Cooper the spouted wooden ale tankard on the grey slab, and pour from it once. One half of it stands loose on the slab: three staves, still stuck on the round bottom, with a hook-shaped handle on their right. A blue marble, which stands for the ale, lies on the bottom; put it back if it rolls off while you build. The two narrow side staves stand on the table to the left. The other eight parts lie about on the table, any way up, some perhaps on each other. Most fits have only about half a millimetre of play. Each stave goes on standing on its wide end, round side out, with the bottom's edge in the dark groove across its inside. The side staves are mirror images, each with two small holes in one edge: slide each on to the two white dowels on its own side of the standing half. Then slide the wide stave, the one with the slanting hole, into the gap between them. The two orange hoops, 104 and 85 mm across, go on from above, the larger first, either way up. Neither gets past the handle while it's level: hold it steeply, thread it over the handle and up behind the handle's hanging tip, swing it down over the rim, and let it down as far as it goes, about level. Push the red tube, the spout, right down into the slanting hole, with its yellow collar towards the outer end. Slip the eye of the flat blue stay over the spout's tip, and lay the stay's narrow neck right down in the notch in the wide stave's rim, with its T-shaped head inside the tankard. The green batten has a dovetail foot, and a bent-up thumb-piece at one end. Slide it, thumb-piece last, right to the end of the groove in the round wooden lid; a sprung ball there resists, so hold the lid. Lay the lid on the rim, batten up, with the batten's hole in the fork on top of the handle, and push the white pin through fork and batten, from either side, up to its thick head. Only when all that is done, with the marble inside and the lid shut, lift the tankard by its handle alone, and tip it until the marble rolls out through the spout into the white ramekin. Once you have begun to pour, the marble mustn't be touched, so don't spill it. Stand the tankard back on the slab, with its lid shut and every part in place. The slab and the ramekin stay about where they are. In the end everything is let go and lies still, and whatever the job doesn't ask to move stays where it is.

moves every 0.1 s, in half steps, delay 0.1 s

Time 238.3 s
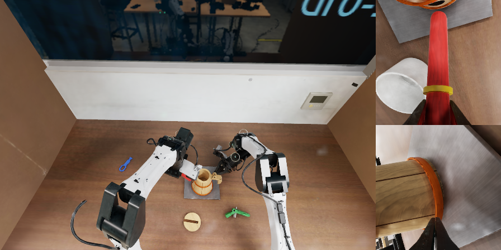C548 R536716356425555465546583532000 L493690349500598521465520408018

L496492502
L496498500
hold
hold
hold
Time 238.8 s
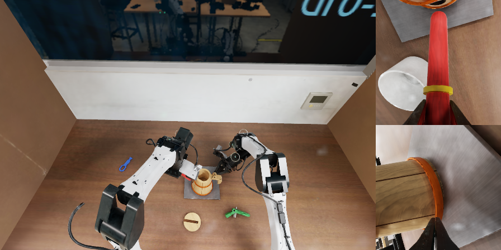C548 R536716356425555465546583532000 L493689348500597523465521409018

hold
hold
hold
L504504502
L508508501
L512512501498498502490
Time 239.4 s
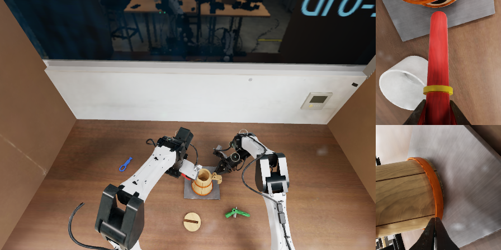C548 R536716356425555465546583532000 L493689349500597524464522409018

L512516499
L512520501
L510522503496494502490
L508528501494494502490
L508532501494494502490
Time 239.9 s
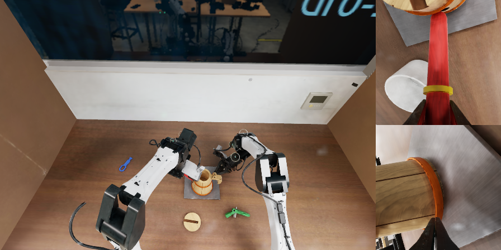C548 R536716356425555465546583532000 L495689349500597525462523410018

L510536501494494501490
L510538499492494501490
L510540497492494501490
L514540495490494501490
L514536495490496499490
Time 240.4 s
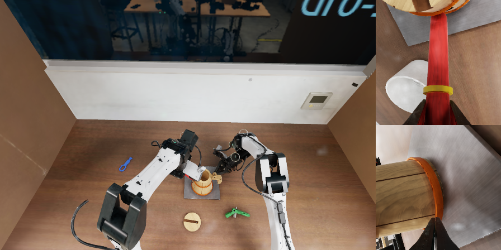C548 R536716356425555465546583532000 L496691350498596527463525411018

L514534495490496499490
L511530493490496497490
L511530493490496497490
L511530493490496497490
L513530493490498497490
L511526493492498497490
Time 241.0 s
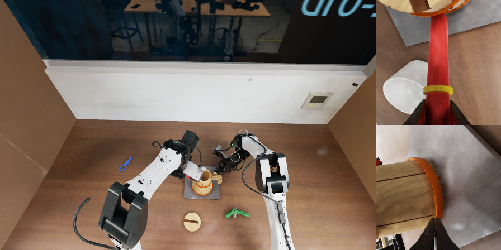C548 R536716356425555465546583532000 L496693350497596526464523410018

L511516493494500497490
L504502500
hold
L498498502
hold
L498498502
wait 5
L504500502
L506504501
L508506501500502498490
L510508503
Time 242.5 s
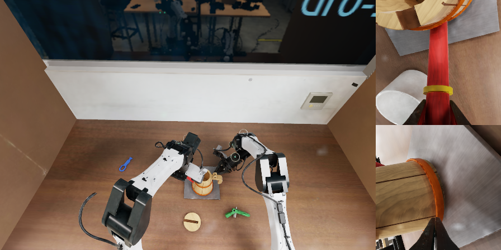C548 R536716356425555465546583532000 L498696349498597523464521409018

L510510501
L512514501
L512516499
L512518495
L510514495
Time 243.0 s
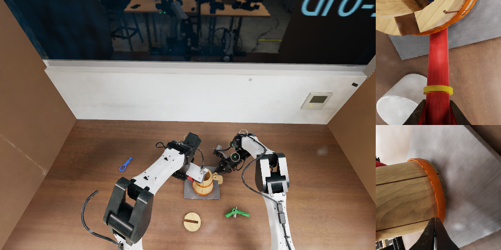C548 R536716356425555465546583532000 L499697349500597523464521409018

L507512493
L505508494
L503508494
L503508494
L504508496
L504506496
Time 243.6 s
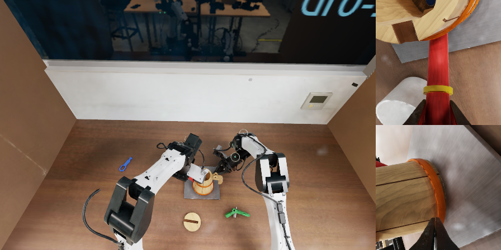C548 R536716356425555465546583532000 L500698349500597523464521409018

L502504496
hold
hold
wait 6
L498504498
L500504500498502500521
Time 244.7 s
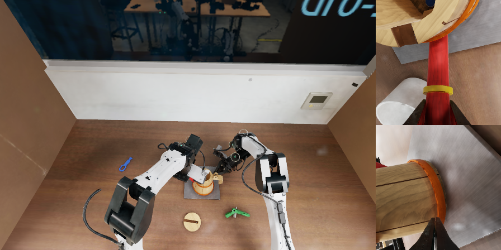C548 R536716356425555465546583532000 L501699349499597523464521409018

L502502502498504500521
L504502504498506500516
L503496508
L495474506
L487452507
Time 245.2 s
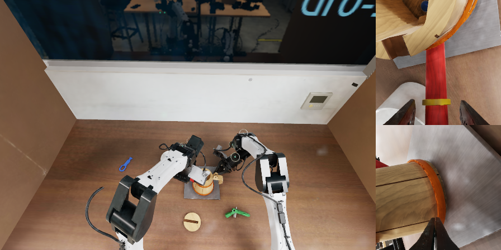C548 R536716356425555465546583532000 L501700348499598521463520409037

L483432509504504498500
L483414517510504495500
L488424519512504495500
L492434523513502493500
L492446523513502493500
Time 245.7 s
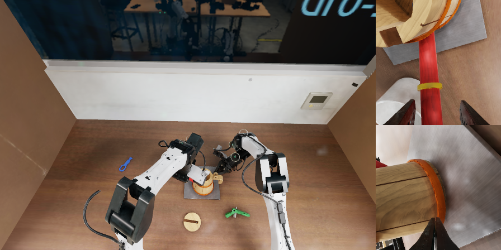C548 R536716356425555465546583532000 L500696346498598518461515409037

L492452521512502495500
L490452519512502495500
L492452519512502495500
L493460517510502495500
L497476510506502498500
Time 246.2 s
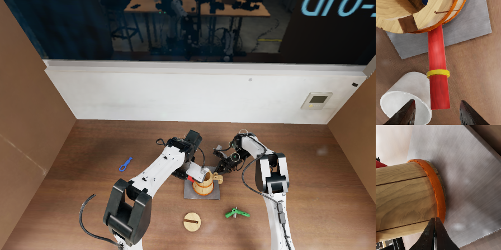C548 R536716356425555465546583532000 L500692348500598521461519410037

L498492504
hold
hold
hold
L471500508500484496500
L443500519497468490500
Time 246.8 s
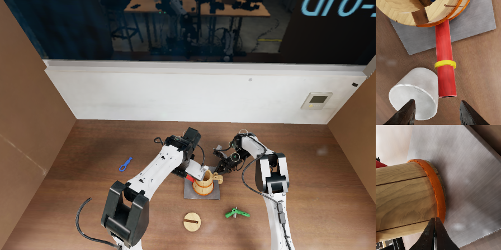C548 R536716356425555465546583532000 L499689349501597523461521411037

L422500523497456488500
L419502521497452486500
L425504518497450484500
L427508516495450484500
L427510516497450482500
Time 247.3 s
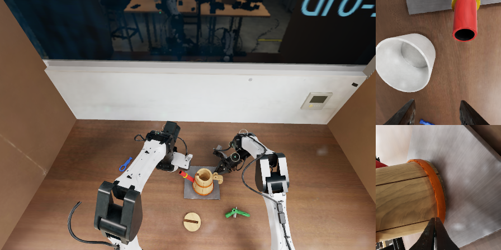C548 R536716356425555465546583532000 L482689355502598522488522403037

L427512518497450482500
L427518520497450482500
L430522524497450482500
L457522520495464486500
L458530522495464486500
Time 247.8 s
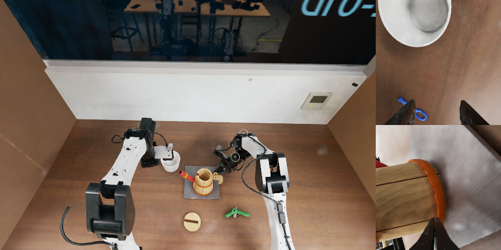C548 R536716356425555465546583532000 L464689359504597523521521405037

L450536526493460487500
L462534521493468489500
L452538522495464488500
L446540525495460486500
L460536521495468486500
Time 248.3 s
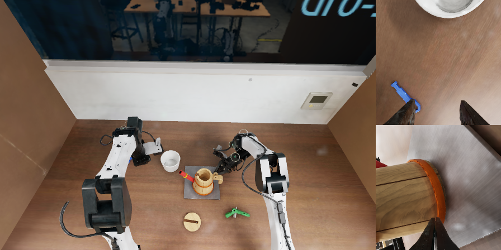C548 R536716356425555465546583532000 L453691362505597523542519411037

L452544522493464487500
L448546526495460486500
L462542523495468488500
L452546520493464487500
L446548525495460484500
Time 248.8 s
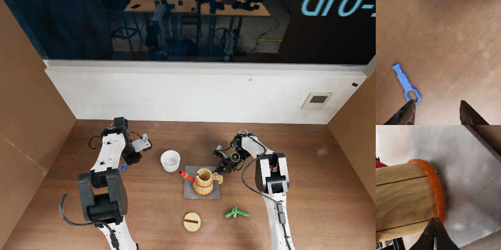C548 R536716356425555465546583532000 L441696366507597523561514422037

L458544522495466486500
L455550520495464486500
L458548522495466486500
L458548524495468486500
L471542514495476490500
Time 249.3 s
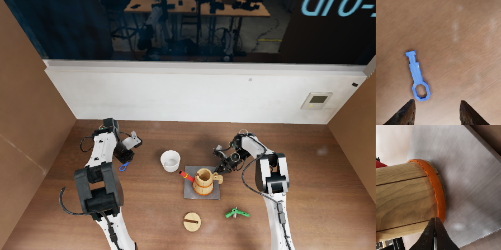C548 R536716356425555465546583532000 L430701370508597524577509437037

L479540512495478492500
L481536512495480492500
L481538514495480490500
L479540510495482490500
L483538507495484492500
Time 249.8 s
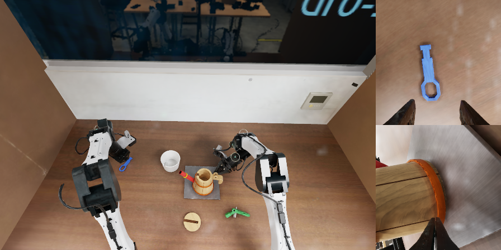C548 R536716356425555465546583532000 L425704372509597525584506446037

L489536509495486492500
L489534511496486494500
L489536509496486494500
L489536507496486494500
L492532505496490494500
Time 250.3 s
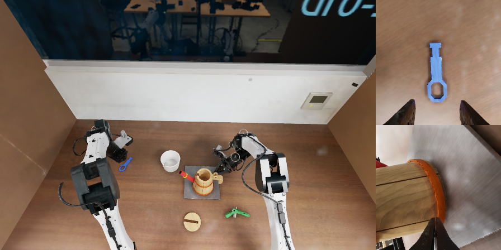C548 R536716356425555465546583532000 L422705373509596525587505451037

L496530504496492494500
L500528504496494496500
L502530504496494496500
L502530502494496497500
L502530502494496497500
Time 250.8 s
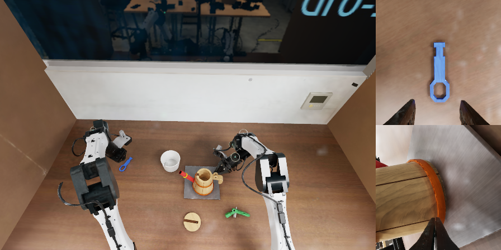C548 R536716356425555465546583532000 L421706373509596526588504453037

L502526500496496496500
L502514500
L502504500
L504504498
L502504498
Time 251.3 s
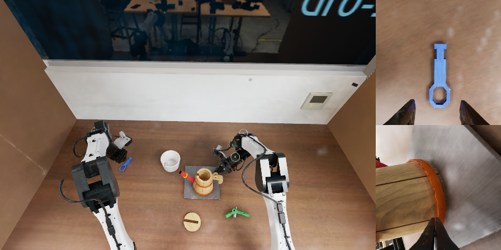C548 R536716356425555465546583532000 L420709374510597524589502455037

L502504498
L502504498
L502504498
L502504496
L502504496
L502504498
L502504496
L502522500
L506540501
L506548501
L508548499
L506540503
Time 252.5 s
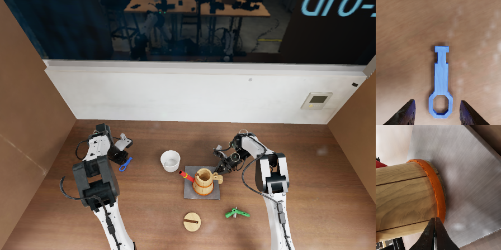C548 R536716356425555465546583532000 L420715374510596525590502456037

L508534503
L508522503
L510520501
L510518505
L510518505
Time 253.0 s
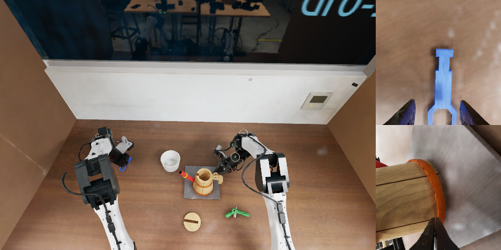C548 R536716356425555465546583532000 L420720375510596525590502456037

L510516503
L510516503
L510516503
L510518503
L510514501
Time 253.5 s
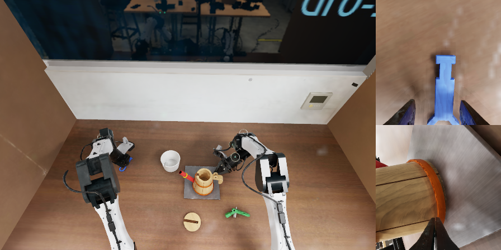C548 R536716356425555465546583532000 L420723376510596525590502456037

L510508501
L510504499
L510504499
L510504499
L510504499
L508504499
L508504499
L508504499
L508504499
L508504499
L508504499
L506504498
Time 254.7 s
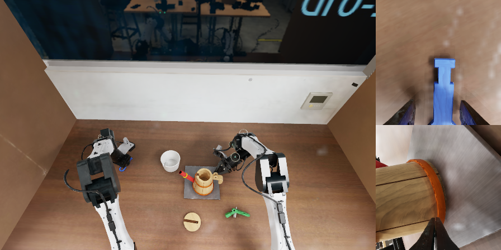C548 R536716356425555465546583532000 L421724376510596525590502456037

L506504498
L506504498
L506504498
L506504498
L506504498
L510502497
L512502499
L512502497
L508502497
L502502496
L502502496
L502502496
L502502496
L502502496
L502502496
L502502496
L502502496
L502502496
L502502496
L502502496
L502502496498500500463
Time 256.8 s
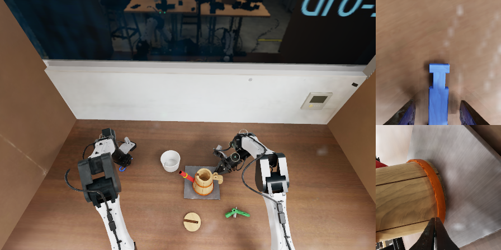C548 R536716356425555465546583532000 L422724377510596525590502456037

L502502496498500500463
L494500497498498502485
L490500497498498502485
L490500497498498502485
L492500497
L492500499
L492500499
L492500499
L492500501
L494500501
L494500501
L496500500
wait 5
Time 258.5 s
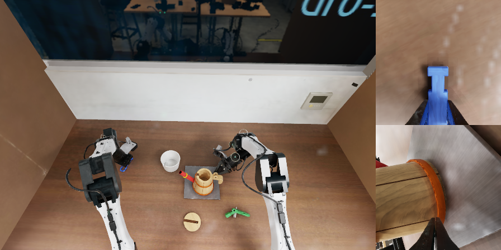C548 R536716356425555465546583532000 L424724377511596524589501455015

hold
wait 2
L506476498500502500490
L509450493500506500490
L530442477504516498490
L550436472510526497490
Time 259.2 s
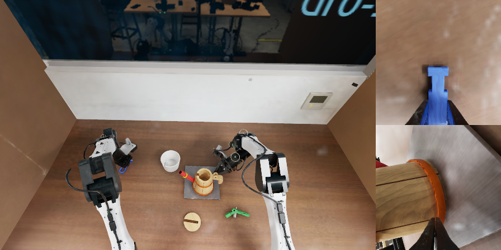C548 R536716356425555465546583532000 L423724374510598519590500455015

L565430464514532497490
L577428465516538497490
L583432463516542497490
L583438461516542495490
L585446459515542493490
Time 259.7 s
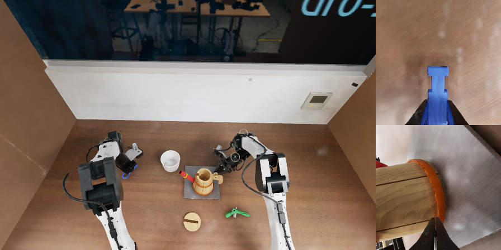C548 R536716356425555465546583532000 L434719363512598514581499441015

L587448459515544493490
L587452461515544491490
L589456460517544491490
L591460458515542489490
L591464456515542487490
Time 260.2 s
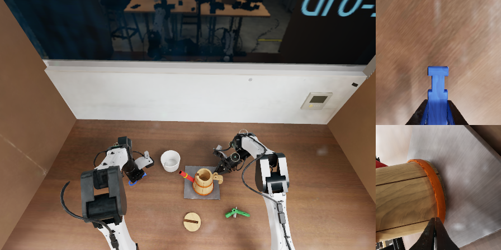C548 R536716356425555465546583532000 L447716351514598510565499424015

L591470458515542487490
L591474456515542487490
L592478454515542487490
L592482454513542485490
L592486452513540485490
